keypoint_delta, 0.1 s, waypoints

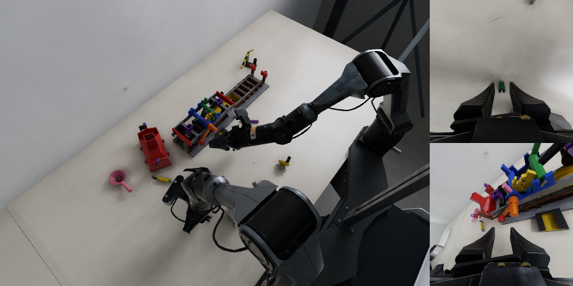R 3 726 443, -85 51 13, 49 68 55, 32. L -39 764 229, -2 100 2, 46 0 89, 31. Camera 797, 0 85 52, 100 0 0

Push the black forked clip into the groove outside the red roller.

R500499502498498494502504499 L500514501501501493506500500
